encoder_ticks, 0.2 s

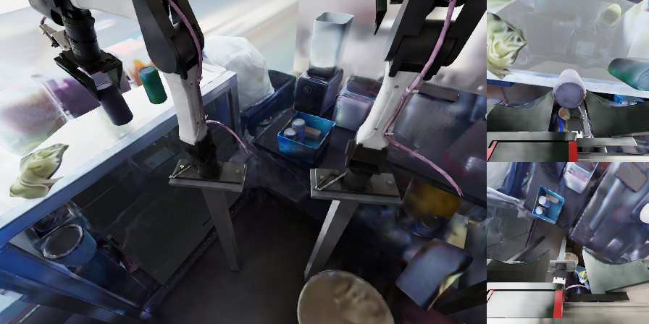R joints -12 85 111 -87 -5 -10, 274 -259 586, 49 -2 -87, -1 -100 1, 70. L joints 73 84 90 -72 -1 4, 86 493 505, 12 40 -91, 93 -35 -3, 64. Camera -423 -3 818, 65 16 -74, 16 -98 -7
1914,3012,3309,1057,1992,1934,70,2875,3002,3076,1225,2041,2089,64

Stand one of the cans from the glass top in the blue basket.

1914,3012,3309,1057,1992,1934,70,2797,2950,3091,1190,2054,2099,22
